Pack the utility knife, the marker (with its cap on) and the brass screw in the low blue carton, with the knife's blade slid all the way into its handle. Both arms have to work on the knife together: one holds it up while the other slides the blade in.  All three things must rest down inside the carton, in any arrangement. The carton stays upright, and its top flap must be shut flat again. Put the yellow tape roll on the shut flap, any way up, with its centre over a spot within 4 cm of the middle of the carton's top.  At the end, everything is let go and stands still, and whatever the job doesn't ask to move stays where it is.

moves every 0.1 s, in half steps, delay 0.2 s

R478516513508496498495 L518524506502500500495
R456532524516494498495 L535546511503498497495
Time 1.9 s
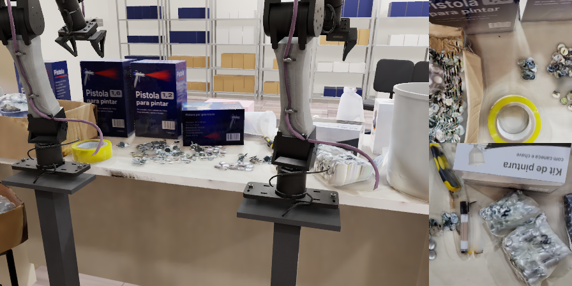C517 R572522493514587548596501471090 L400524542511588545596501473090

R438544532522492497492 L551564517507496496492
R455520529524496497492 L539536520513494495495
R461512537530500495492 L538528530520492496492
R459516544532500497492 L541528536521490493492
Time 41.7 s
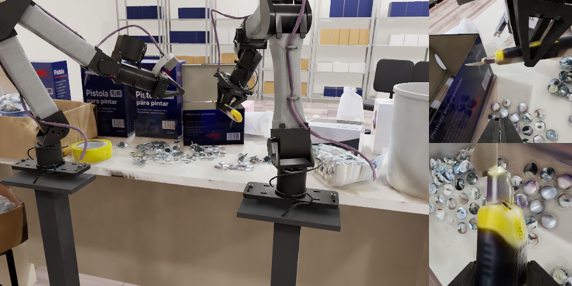C517 R503563525453586518580533551027 L476549522585535539534520408000

R464448488510492518500 L517482511503498493500
R467448489510494518500 L517480511503500493500
R469448491510494518500 L517482511503500493500
R469448489510494516500 L514486509503500493500
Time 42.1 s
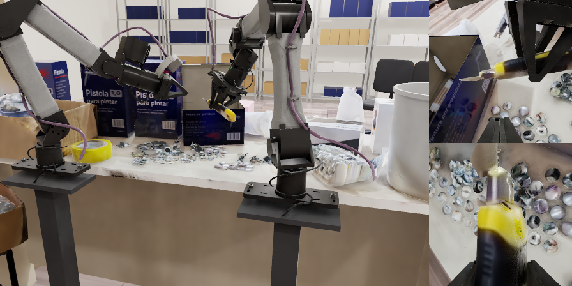C517 R499562523449585516577536553027 L478549523585535539534520408000

R469448489510492516500 L514488509503498493500
R473450490510494516500 L512486508503498493500
R480452492509494514500 L510484506503498493500
R487452495509496514500 L508484506501498494500
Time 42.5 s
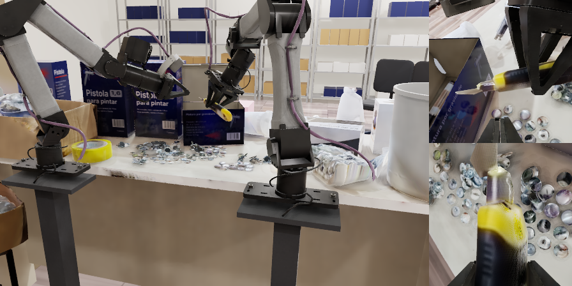C517 R496561522447584516575537554027 L480550524585534539534520408000

R487452495509496512500 L508484506501500494500
R487454495509496512500 L508484506
R487454495509496512500 L505486505
R489458496508496510500 L503492503
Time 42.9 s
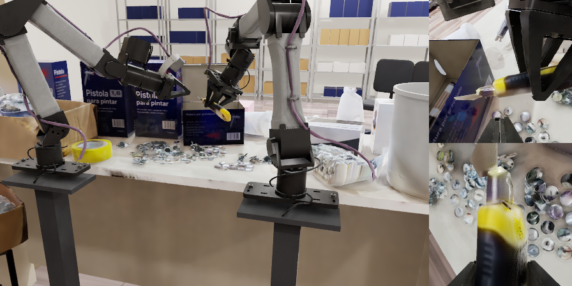C517 R496561522446583516575538554027 L480549524586533539535520408000

R491470498506498509500
R496488501
R498498502
hold
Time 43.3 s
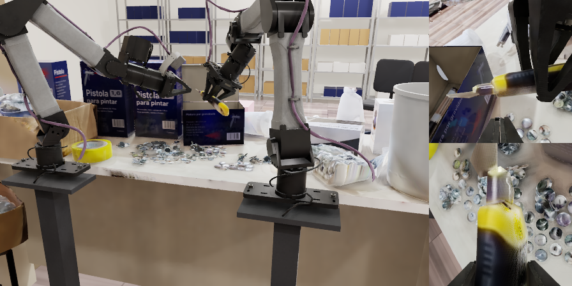C517 R494555521442579518572540557027 L481547524586532540535520408000

R501502504
R503502503
R503502503
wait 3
R500502502500500498490 L492494528500500500490
L482488557
L480488564
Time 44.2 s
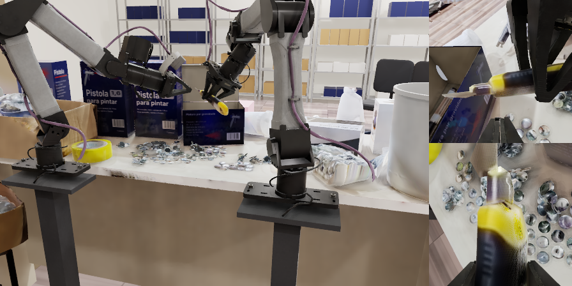C517 R494555521442579518572540557027 L481547525587531539535519408000

L484494567499502504500
L493502561495506507500
L496508546495506507500
L512520528497504507500
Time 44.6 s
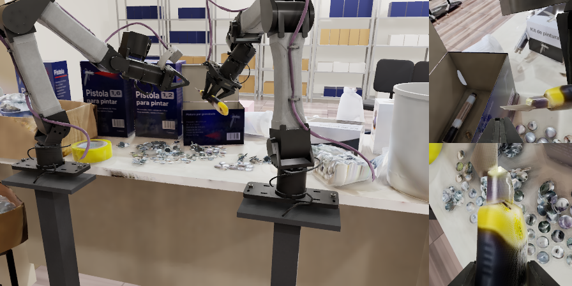C517 R494555521442579518572540557027 L479543538586530542538518409000

R502504500 L535530509497506507500
R502506500 L536532498497504505500
R502506498 L533520484
R502506498 L523508474
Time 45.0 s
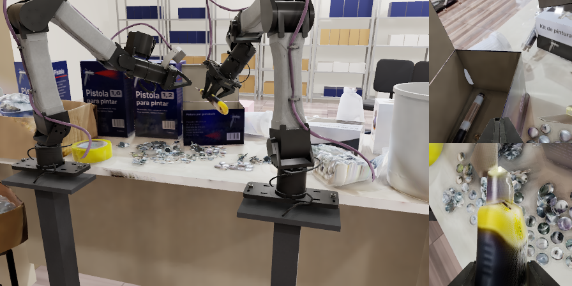C517 R494555522442579519572539557027 L482547543586533540536516408000

R502506500 L519506473
R502504500 L514514472
R500504500 L511522469
L512528462
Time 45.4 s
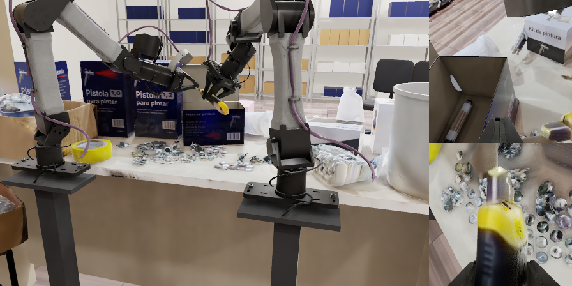C517 R494555521442580518572539557027 L486546539587531539535518408000

L514528460
R499500504 L508524470
R499498504 L500526482
R498496502 L492524494497496505500
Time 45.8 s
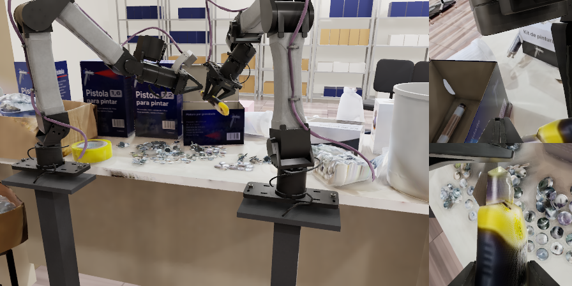C517 R494556521443580518573540556027 L490547534587530539535519408000

L490526494497496505500
L472518504497498507500
L454512512497498507500
L449512493497498507500
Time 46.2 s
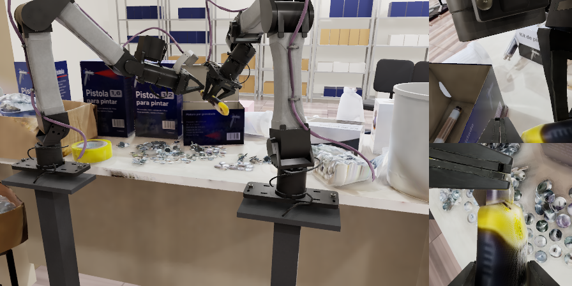C517 R494555522443580518572539557027 L490547534587529539535519408000

L453510474497500507500
L470510456499502506500
L480506457
L483510463
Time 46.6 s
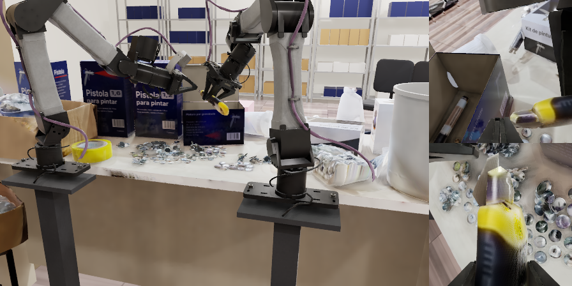C517 R494555522443580519573539557027 L484547533586530541537518409000

L483512471
L482512475
L483510477
L483510477
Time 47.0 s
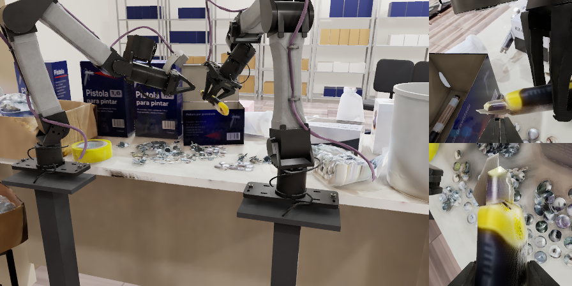C517 R494555522443580519573539557027 L483547528587530539535519408000

L483510479501498504500
L484510483
L487510489
L488508494
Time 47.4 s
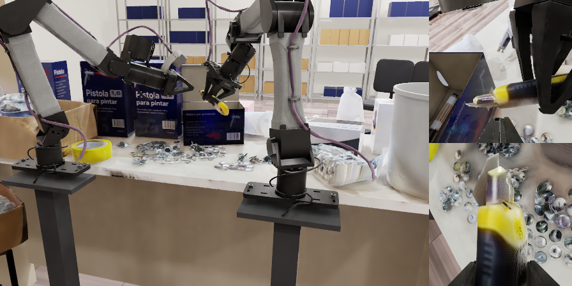C517 R494555522442580519572539557027 L482547525587530539535519408000

L490508494
L490508494
L490508494
L491508496
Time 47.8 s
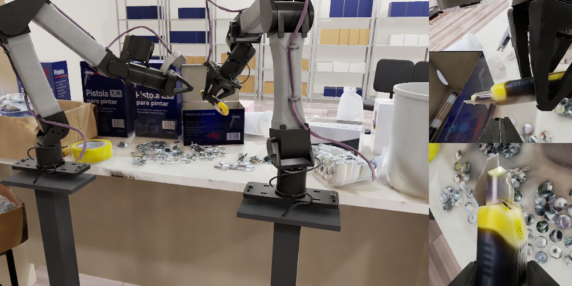C517 R494555522442580518572539557027 L482547525587530540535520408000

L495506497
L498504498
hold
hold
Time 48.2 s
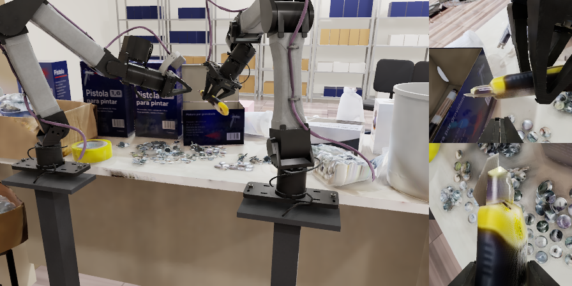C517 R494555522442580518572539557027 L481547525586531540535520409000

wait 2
L494494528
L490490558498500500500
L490488566
L510488570
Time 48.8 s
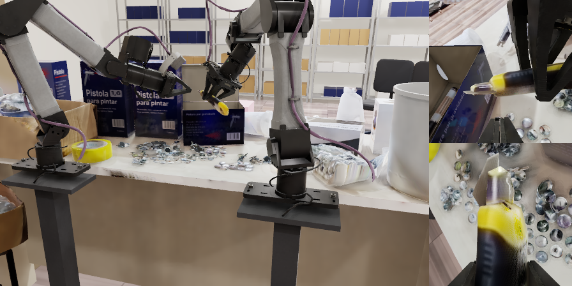C517 R494555522442580518572539557027 L479548527586532540536519409000

L528494559498506498500
L542502542498508498500
L547506528
L542500505503504497500
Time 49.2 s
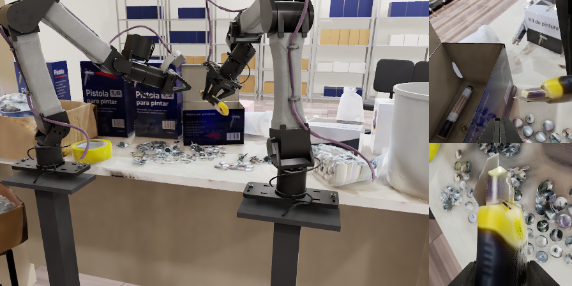C517 R494555522442580518572539557027 L481548537585534541537517409000

L537492492505504495500
L533486484506502492500
L528486490506500492500
L523490493505498493500
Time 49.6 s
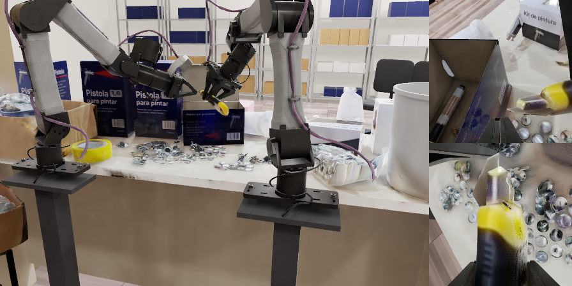C517 R494555522442580518572539557027 L485551535585536539535517408000

L520490498505500493500
R498504500 L521492493502500491500
R496504501 L522492489502502491500
R496502501 L525494484502504491500
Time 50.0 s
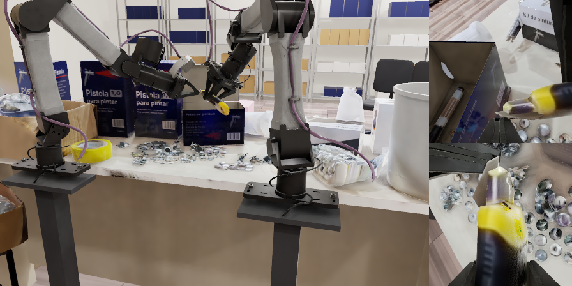C517 R495555522442580518573539556027 L486551534584536541537519409000

R497502503 L529496481502506491500
R497500503 L529494481500508492500
R495500505 L527492482500508492500
R495500505 L527492482500510492500
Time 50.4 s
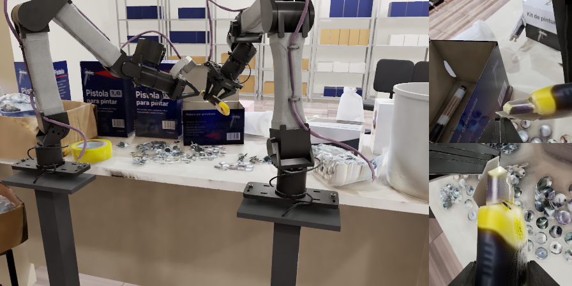C517 R495555521443580518573539556027 L486552534582536544539520410000

R495500505 L525490482500510492500
R495500505 L525492482500512492500
R495498505 L525492482500512492500
R495498505 L525490482500512492500
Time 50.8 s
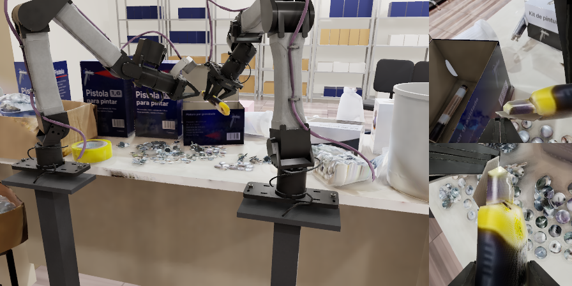C517 R495556521443580518573539556027 L486552534582536545540520411000

R493498504 L523490483500512492500
R490498502 L518488482501512494500
R490496502 L516488482499512496500
R488496503503496503490 L516488480499512496500
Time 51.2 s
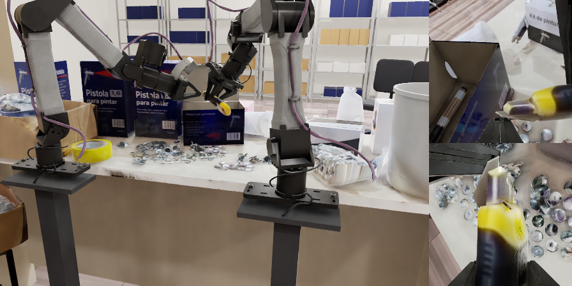C517 R496556521444581519574539555027 L487552534582535545540519411000

R488496503503496503490 L516488480499512496500
R488496503503496503490 L514488482499510496500
R488496503503496503490 L514488482499510496500
R488496503503496503490 L514488482501510496500
R488496503503496503490 L514488482501510496500
R488496503503496503490 L514488482501510496500
R488496503503496503490 L514488482501510496500
R488496503503496505490 L514488482501510496500
R488496503503496505490 L514488482501510496500
R488496503503496505490 L514488482501510496500
R489494505503496505490 L514488482501510496500
R489494505503496505490 L513488485501510496500
R489494505505496505490 L513488485501510496500
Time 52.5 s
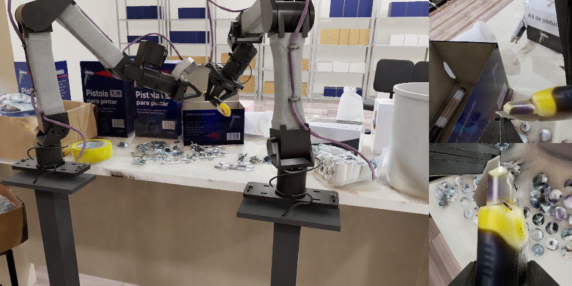C517 R496556521444581518574539555027 L488552534583535544539519410000

R489494505505496505490 L500488500501510496500
R489494505505496505490 L487488515501510496500
R489492505505496505490 L478482530501510496500
R491494504503496503490 L470478542502508498500
R494496499 L481476541
R499500496 L492476539
R502502491 L500484527503492503500
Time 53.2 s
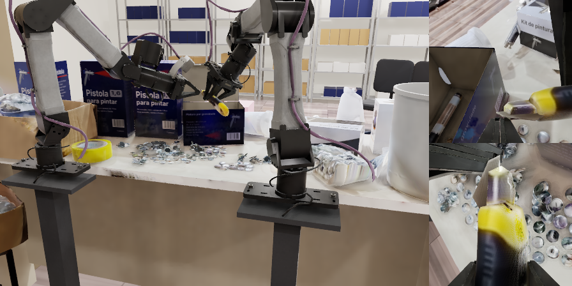C517 R494555523442579521573538557027 L486551536587532537533516407000

R502504489 L504488518505490503500
R502504489 L506492509504490501500
R501502494 L508492506504490501500
L508490506506490501500
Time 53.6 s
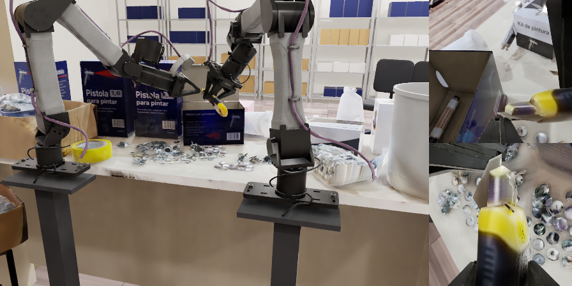C517 R495555522442580519573539556027 L487550535587533536532516407000

R495500503 L508488506506490501500
R493498506 L509488504504490499500
R492496510507498503490 L509488504504492499500
R490494512509498502490 L511488502504492499500
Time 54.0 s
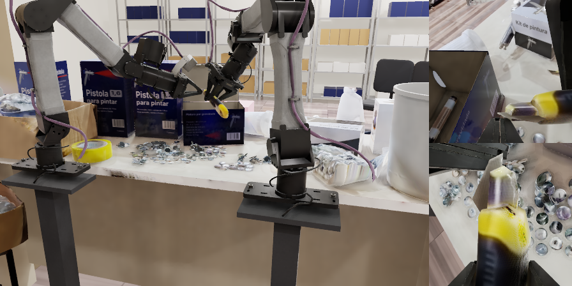C517 R496556520443581516573541554027 L489551534586534537533517407000

R491494516511498502490 L507488505504494499500
R491492516511498502490 L505490505502494500500
R490492519511498504490 L504492507
R490492519511498504490 L504492507
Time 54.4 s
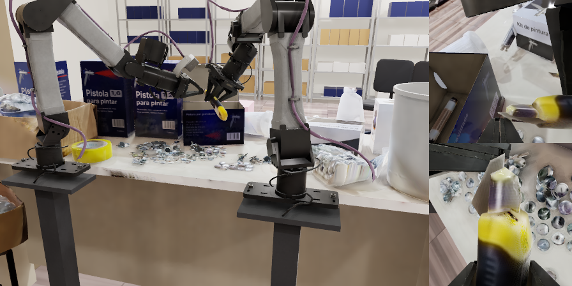C517 R496556519444581515574541554026 L490550533586533539535518408000

R490492519511498504490 L504492507
R490492519511498504490 L504492507
R490492519511498504490 L504492507
R490492519511498504490 L504492507
R490492519511498504490 L504492507
R490492519511498504490 L504492507
R490492519511498504490 L504492507
R490492519511498504490 L504492507
R490492519511498504490 L504492507
R490492519511498504490 L504492507
R490492519511498504490 L504492507
R490492519511498504490 L504494507
R490492519511498504490 L493498514
R490492519511498504490 L482502522
R490492519511498504490 L473498537
R491492516511498504490 L466496549
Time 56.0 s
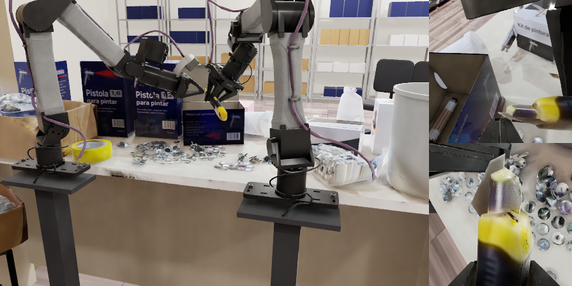C517 R496556520444581515573541554026 L490550533586533539535517408000

R494496512507500503490 L461492556
R503500505 L462490560503496505500
R515508503497506495490 L467492553504492507500
R522512497494508491490 L478492546514496517500
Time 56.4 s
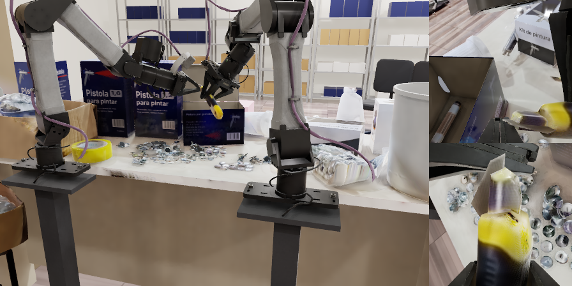C517 R492554522439577519569540560026 L488548537589530535532516406000

R523516493490508490490 L487486544522498526500
R523514493490508490490 L493482541529502528500
R519514492492506492490 L498478535530502526500
R512516489492504492490 L494482528525498519500
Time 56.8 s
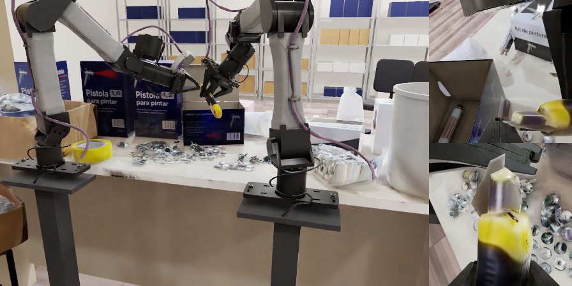C517 R493553523439577520570540560026 L489547538588535531524523406000

R510516490492504494490 L493486522519494512500
R506514492495504495490 L494484520516490507500
R503510497 L491480525513488503500
R502508500 L490476529513488501500
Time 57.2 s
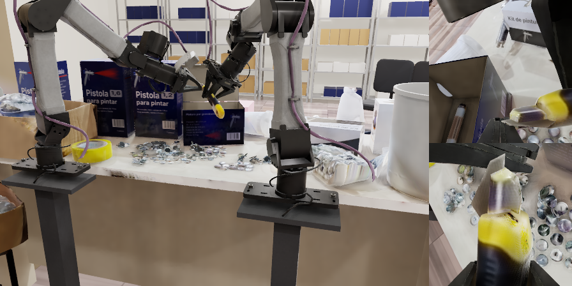C517 R494554522441579518571540558026 L489548537587540529517530406000

R500504502 L490474529512488499500
L491472531512488497500
L489470533512488497500
R496498501 L489470533512488497500
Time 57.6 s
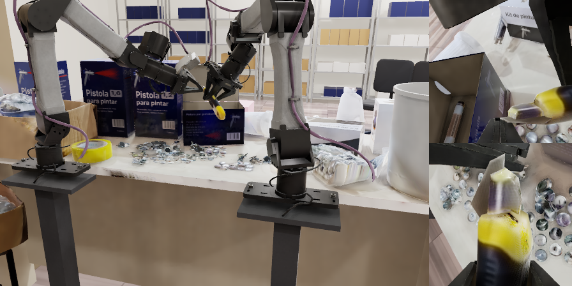C517 R495556522443580518573539556026 L490549536586541529517531406000

R496496501 L491472531512488497500
R498496498 L490472529509490496500
R497496497 L491474525507490496500
R498498492 L492476520507492496500
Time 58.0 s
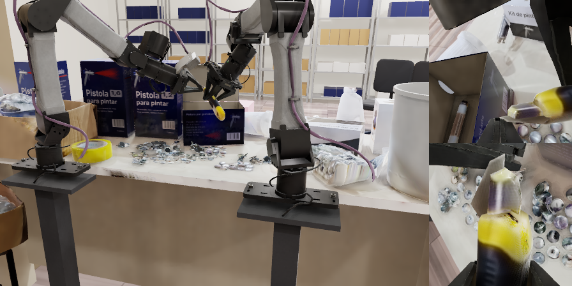C517 R494555523443579520573538557026 L489549537586541531518533407000

R498498490 L495478515505494497500
R499500488 L496480511505496497500
R497498488 L498482509
R498498492 L498490500
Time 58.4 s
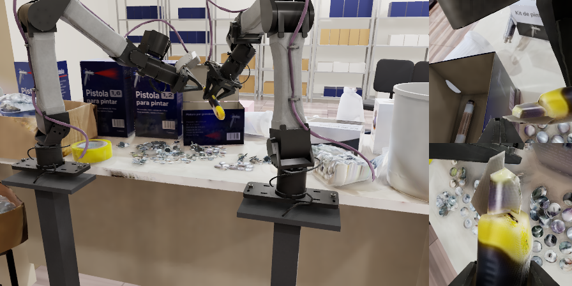C517 R494556522443580519573539556026 L490544540586537535521536409000

R501490506 L490532494492500508500
R503488514505500503490 L488566492485500516500
R503488514505500505490 L488570492483500516500
R501488512505500503490 L490566492485500516500
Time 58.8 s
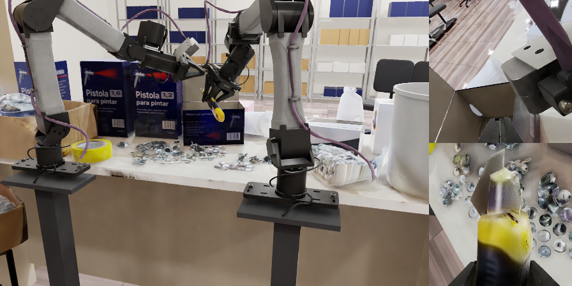C517 R494557520443581516573540556026 L490537540588530537524540411000

R501490512505500503490 L492556494487500513500
R498490511 L495536497492500508500
R498492511 L498516498
R498494509
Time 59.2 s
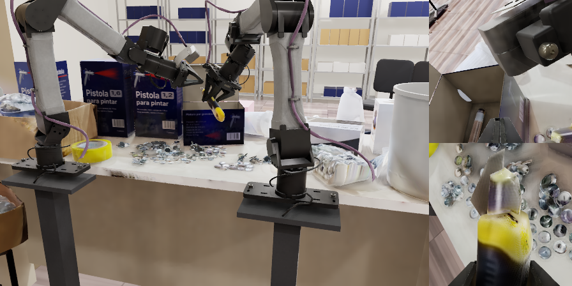C517 R494556520442580517572540556026 L489545539586538535521536409000

R499496506
hold
L502496500
L502496500
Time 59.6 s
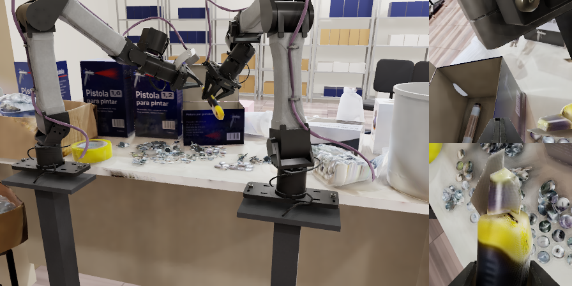C517 R494555521442579518572540557026 L489545539585539535521535409000

L500496500
hold
L500496502
L502496502
L500494502
L500494502
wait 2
L504494499
L508490498
L510494492
L513498487
L513500485
L514504480
L512508481
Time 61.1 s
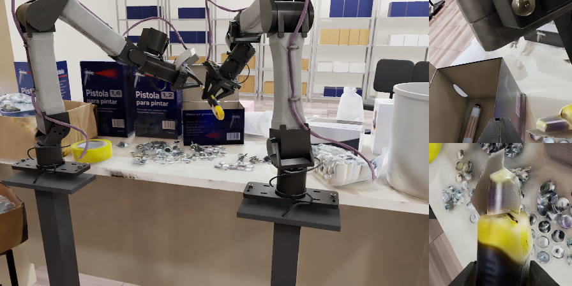C517 R494555521442579518572540557026 L489545539586538535521536409000

L510510481
L509508484
L512510479
L510508479
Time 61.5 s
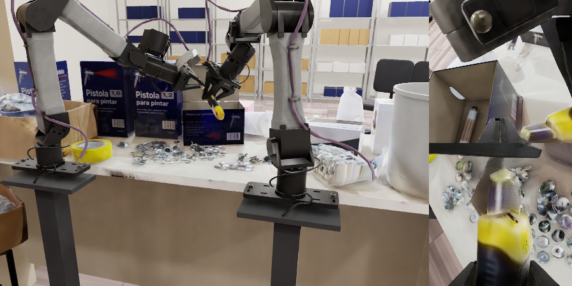C517 R494555521442580518572540557026 L490546537586537536522536409000

L508508482
L507506484
L505504487
L505506487
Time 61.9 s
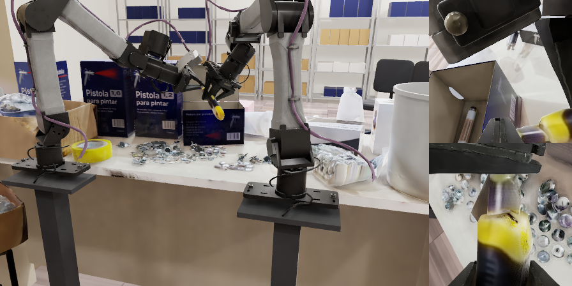C517 R494555521442580518572540557026 L491546536586537536523536410000

L505504487
L505504487
L504504489
L504502489
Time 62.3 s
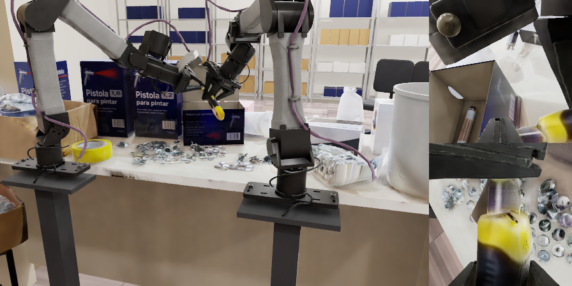C517 R494555521442580517572540557026 L491547536585537537523536410000

L502502491
R499498504 L502502491
R499498504 L502502491
R499498504 L503502493
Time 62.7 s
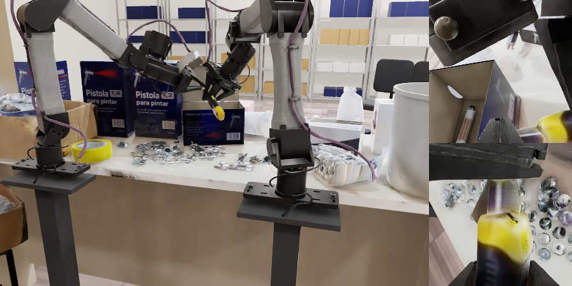C517 R494556521442580517572540557026 L491547536585538537523536410000

R499498504 L503502493
R499498504 L503500493
R499498504 L503502493
R499498504 L501502494
R499498504 L501502494
R499498504 L501502494
R499498504 L501502494
R499498504 L501500494
R499498504 L489488513498500502500
L476476532
L450466524491490504500
L428456516485478505500
R503504493 L420452508485472505500
R503506485493500497490 L410466510481462508514
R505510478489500496490 L399488517480452511506
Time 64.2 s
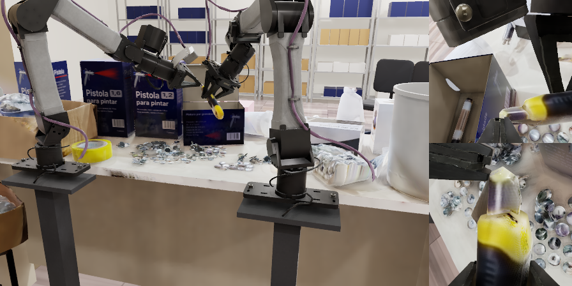C517 R493554524441578522571537559026 L485541533584541534523530407000

R505510478489500496490 L407504525480452513500
R507510496496494491490 L402524528481448515500
R506510517506486482490 L400538529481446515507
R505508530512482481490 L404542528483448514507
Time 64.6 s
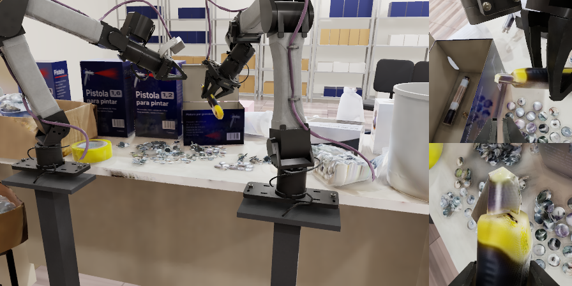C517 R493555523442579520571538559026 L475539528579548538532521408003

R505510540517480476490 L402542528485446514512
R507514539517478474490 L400538531486446511509
R504514538517478474490 L402538530488446511505
R504514538519476473490 L400538529489446513508
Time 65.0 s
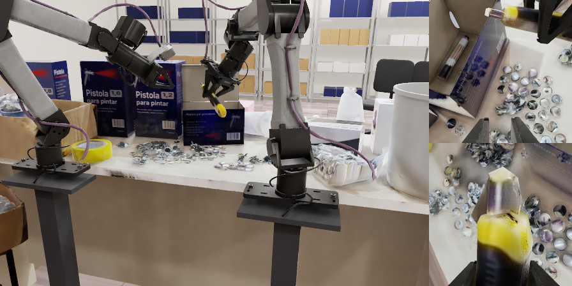C517 R494554529447582521569528567026 L464547525570558542544512411017

R504516536518474471490 L399540527489446513508
R504516536518476471490 L402538528489446513500
R504516538518474471490 L399540525489446513508
R504516538518474471490 L397540523489446513508
